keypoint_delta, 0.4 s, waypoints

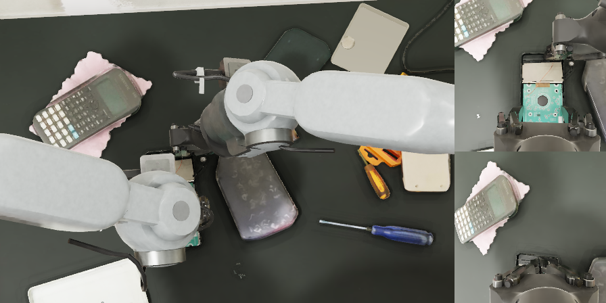R -86 1082 329, -45 89 5, 89 44 14, 0. L -83 1072 235, -3 97 26, 99 0 11, 65. Camera 1092, 0 96 29, 100 0 0

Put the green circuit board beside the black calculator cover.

R500500500500500501500500501 L500461500490500500511500502
